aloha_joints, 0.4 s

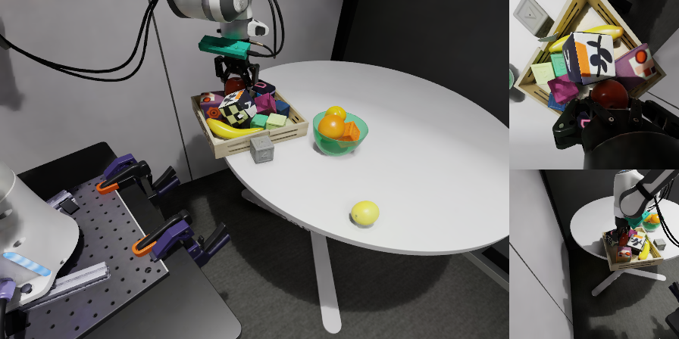R joints 9 40 11 -105 -10 142 3, 601 209 86, -3 -1 -100, -39 92 0, 72. Camera 142 -388 485, 48 52 -71, 75 -66 2
[0.161, 0.691, 0.184, -1.827, -0.179, 2.474, 0.050, 0.81]

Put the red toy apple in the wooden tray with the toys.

[0.170, 0.780, 0.176, -1.785, -0.211, 2.553, 0.036, 0.36]
